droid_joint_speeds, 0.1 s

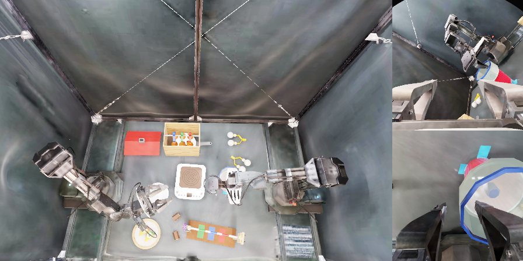R joints 2 -9 27 0 71 2, -10 -173 147, 0 0 -100, 100 0 0, 35. L joints -39 -16 54 115 67 -74, -58 104 287, 30 -95 7, -46 -21 -86, 68. Camera -226 7 1233, 43 -1 -90, 2 -100 2

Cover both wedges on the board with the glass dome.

[0.00, 0.00, 0.00, 0.00, 0.00, 0.00, 1.00, 0.00, 0.00, 0.00, 0.00, 0.00, 0.00, 0.00]
